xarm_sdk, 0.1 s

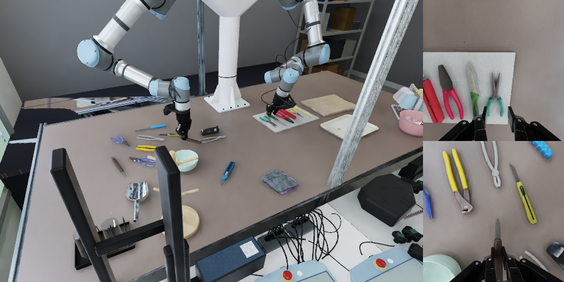R 402 -499 70, 0 0 -100, -62 78 0, 17. L 412 89 78, -34 0 -94, 1 -100 0, 43. Camera 1445 -870 789, -74 38 -56, 45 89 0
right.set_servo_cartesian([402.4, -499.0, 69.5, 179.8, 0.1, -141.5])
right.set_gripper_position(169)
left.set_servo_cartesian([412.2, 88.7, 77.9, -179.8, 19.8, 0.7])
left.set_gripper_position(414)

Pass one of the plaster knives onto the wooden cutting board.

right.set_servo_cartesian([402.1, -498.6, 75.0, 179.8, 0.0, -141.7])
right.set_gripper_position(0)
left.set_servo_cartesian([411.4, 86.5, 83.7, -180.0, 19.8, 0.5])
